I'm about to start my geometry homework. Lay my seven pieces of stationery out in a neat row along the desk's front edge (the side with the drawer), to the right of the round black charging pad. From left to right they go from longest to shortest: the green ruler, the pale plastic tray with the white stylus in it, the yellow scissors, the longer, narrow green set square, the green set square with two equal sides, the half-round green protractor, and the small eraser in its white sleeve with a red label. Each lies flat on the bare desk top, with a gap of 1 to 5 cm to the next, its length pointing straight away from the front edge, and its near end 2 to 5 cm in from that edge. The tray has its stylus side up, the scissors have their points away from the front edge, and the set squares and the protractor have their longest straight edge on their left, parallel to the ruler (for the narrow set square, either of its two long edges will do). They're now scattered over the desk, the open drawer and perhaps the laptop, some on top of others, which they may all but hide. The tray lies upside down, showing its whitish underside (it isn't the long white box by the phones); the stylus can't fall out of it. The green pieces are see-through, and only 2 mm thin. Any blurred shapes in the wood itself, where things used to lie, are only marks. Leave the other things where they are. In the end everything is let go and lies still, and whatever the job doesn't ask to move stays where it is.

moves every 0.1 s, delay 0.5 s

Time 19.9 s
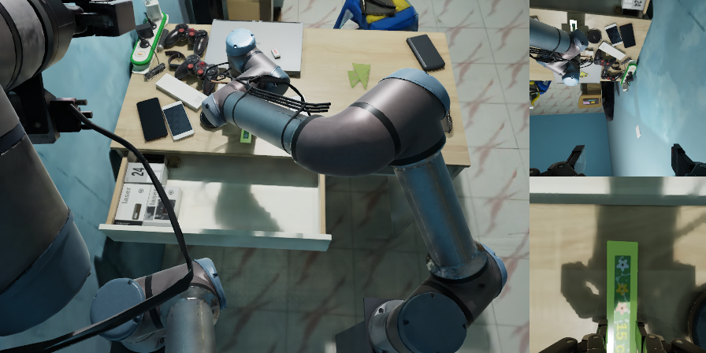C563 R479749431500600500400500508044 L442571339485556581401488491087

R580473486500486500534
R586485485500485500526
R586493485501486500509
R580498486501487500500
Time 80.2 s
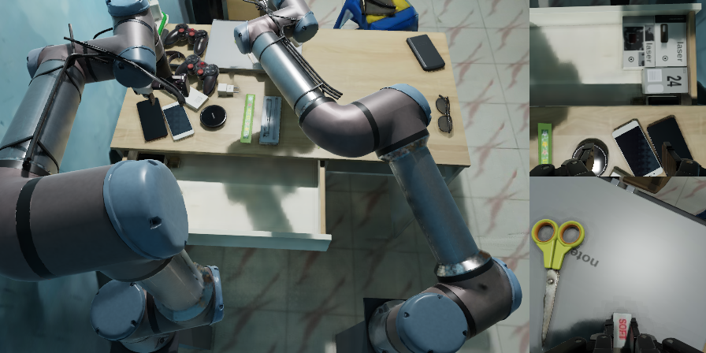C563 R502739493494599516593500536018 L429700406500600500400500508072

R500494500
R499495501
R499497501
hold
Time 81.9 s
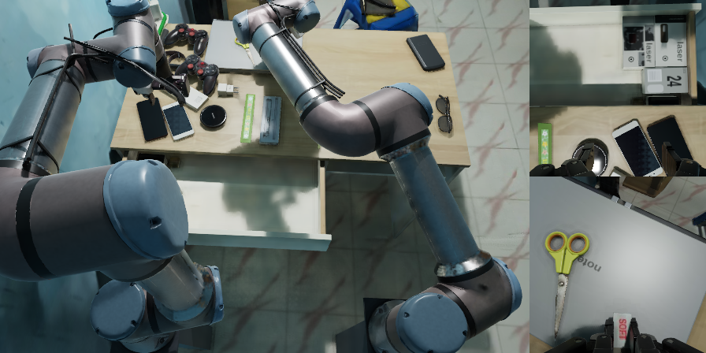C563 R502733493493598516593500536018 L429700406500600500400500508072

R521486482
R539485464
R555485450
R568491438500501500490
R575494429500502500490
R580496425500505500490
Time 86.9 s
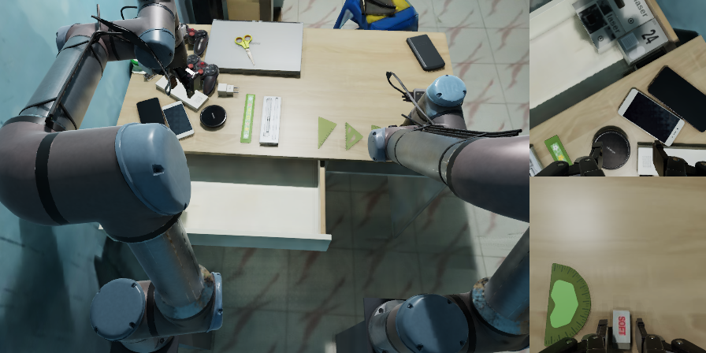C563 R598743402501599517600500492031 L438706425498600498425500566055

R486430505491500501500 L534525568500566503500
R486437505491500501500 L534525568500566503500
R488447504493500501500 L534524568501566503500
R489455504494500501500 L534524569501566503500
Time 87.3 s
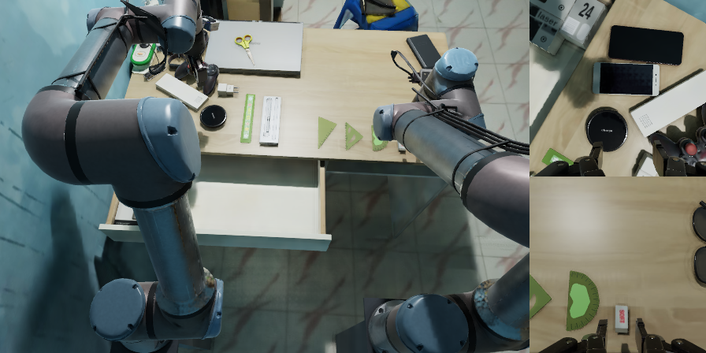C563 R597724403501599511600500492031 L446712441495600498470500595055

R492468503496500500500 L534524569502565503500
R494480502 L534524569502565503500
R496488501 L534525568503565503500
R498494501 L535525568503565502500
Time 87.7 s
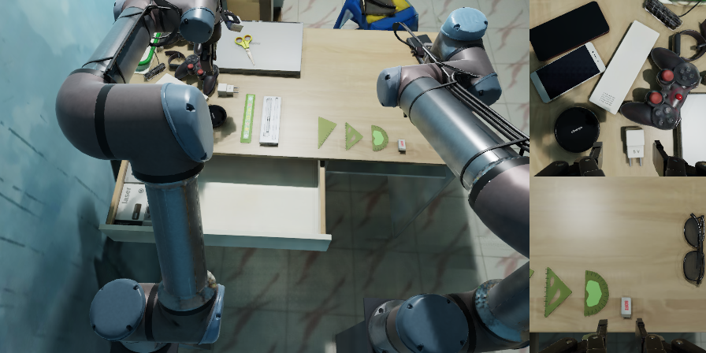C563 R594708404500600503600500492031 L454718457492600502524500597055

R499497501 L534524566502552502500
R499498501 L534524565502538501500
L530522558501523501500
L527520552500513500500
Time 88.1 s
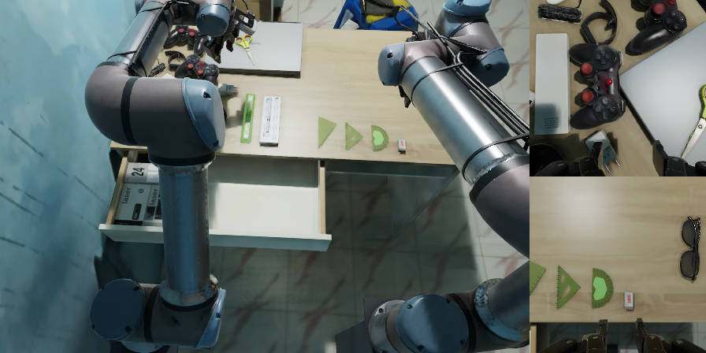C563 R592701405500600500600500492031 L461723472492599507566500575055

L522516541500506500500
L518513533500503500500
L513510521
L508507513
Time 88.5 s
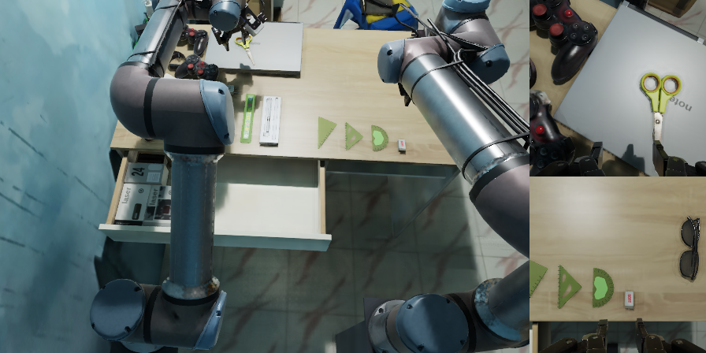C563 R592700405500600500600500492031 L470729490495599512594500535055

L505505507
L502503503
L501502501
hold
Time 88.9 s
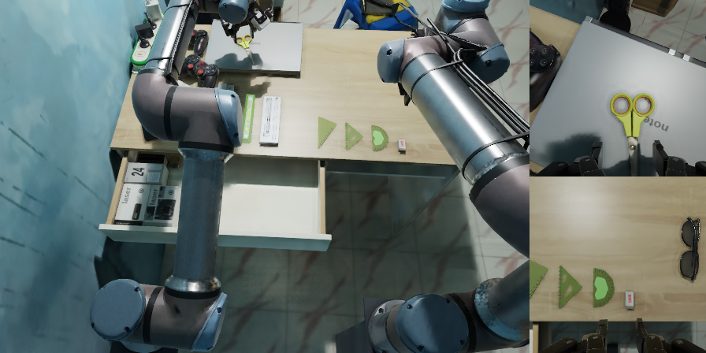C563 R592700405500600500600500492031 L476732500496599512595500531055

hold
hold
hold
hold
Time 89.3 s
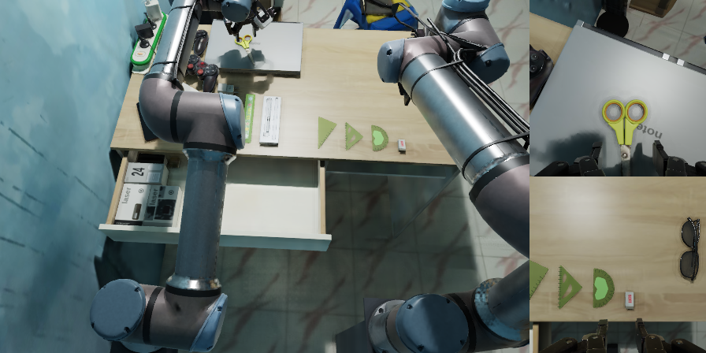C563 R592700405500600500600500492031 L477733501496599512595500530055

hold
L500512499
L501524497
L501530497
L501530498
L501522499
L500517500
L500511500
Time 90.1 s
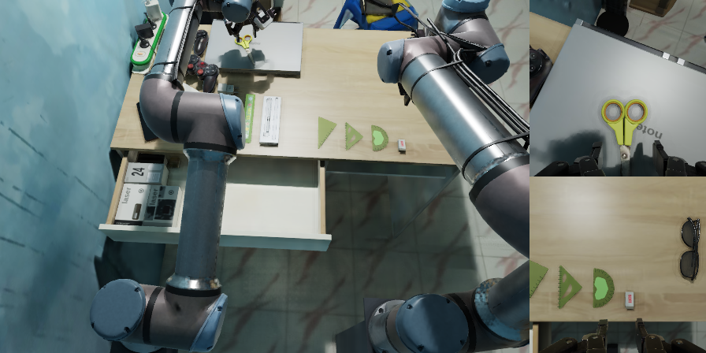C563 R592700405500600500600500492031 L477735501496599512595500530055

L500507500
L500505500
L500504500
L500503500
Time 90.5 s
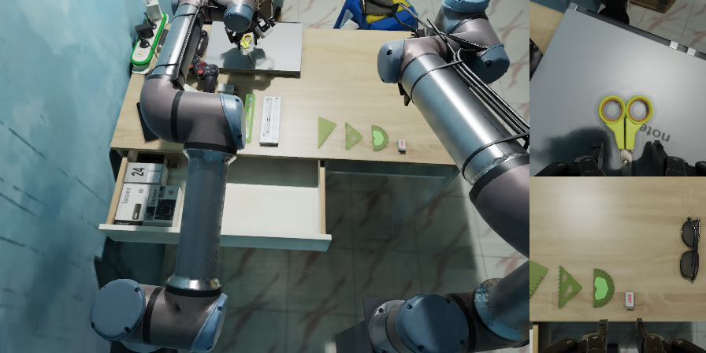C563 R592700405500600500600500492031 L477742501496599512595500530055

hold
hold
hold
hold
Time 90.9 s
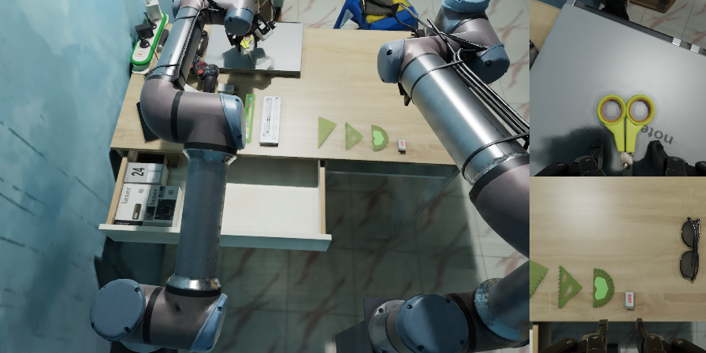C563 R592700405500600500600500492031 L477744501496599512595500530055

hold
hold
hold
L500501500
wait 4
L500501500
hold
hold
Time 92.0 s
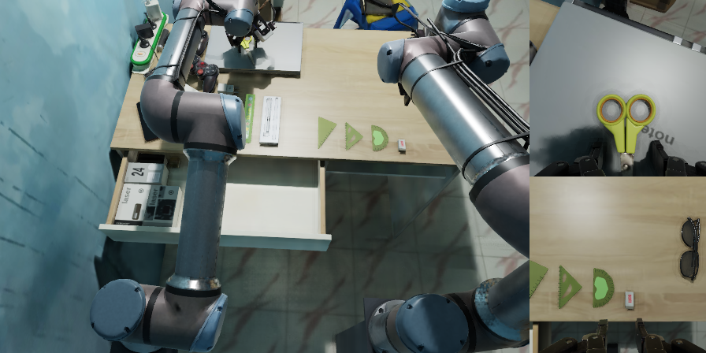C563 R592700405500600500600500492031 L477745501496599512595500530055

hold
hold
hold
L500501500
L500502500
L500502500
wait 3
L500500500
L500497499
L500496499
L500496499
L500496499
L500496500
L500496500
L500497500
L500497501
L500497501
L500497501
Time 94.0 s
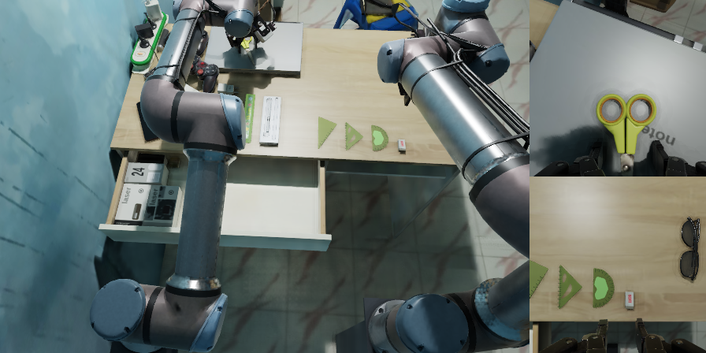C563 R592700405500600500600500492031 L477745501496599512595500530055

L500498501
hold
hold
hold
hold
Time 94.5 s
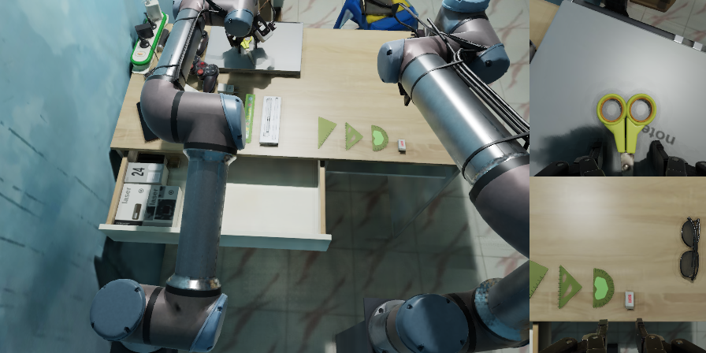C563 R592700405500600500600500492031 L477745501496599512595500530055

L500501499500501500495
L500502499500501500495
L500501499500501500489
L500500500500500500489
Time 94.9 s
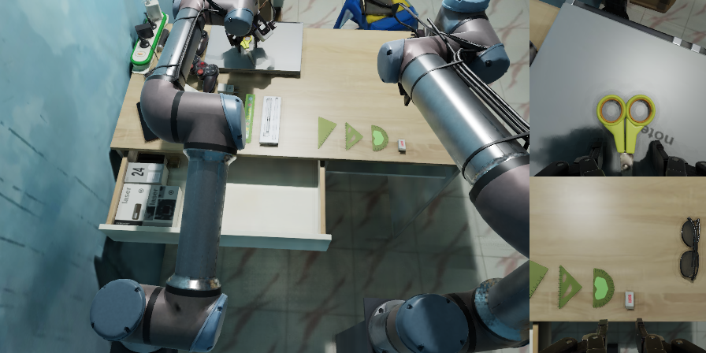C563 R592700405500600500600500492031 L477744501496599512595500530055

L500499500500500500486
L500500500500500500488
L500499500500500500487
L500499500500500500489
L500500500500500500488
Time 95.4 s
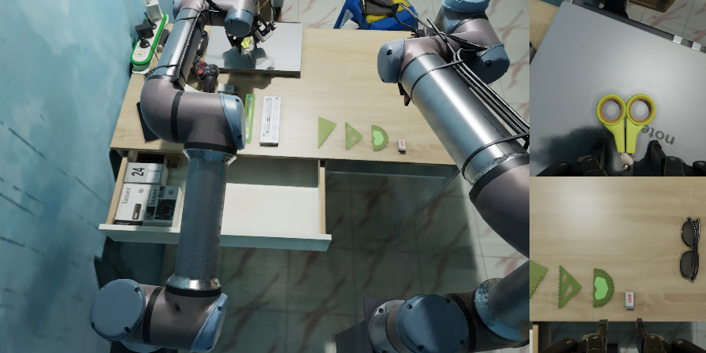C563 R592700405500600500600500492031 L477745501496599512596500530050

L500500500500500500489
L500500500500500500485
L500500500500500500486
L500491500500500500471
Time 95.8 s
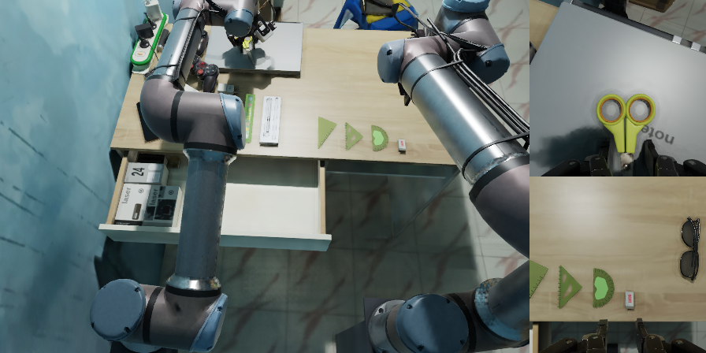C563 R592700405500600500600500492031 L477745501496599512596500530037

L500483500500500500473
L500472500500500500478
L500463501500500500481
L500469501500500500492
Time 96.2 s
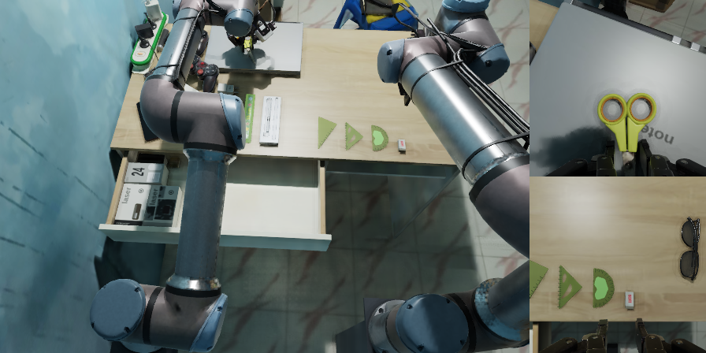C563 R592700405500600500600500492031 L477745501496599512596500530027

L500477501
L500486500
L500492500
L500496500
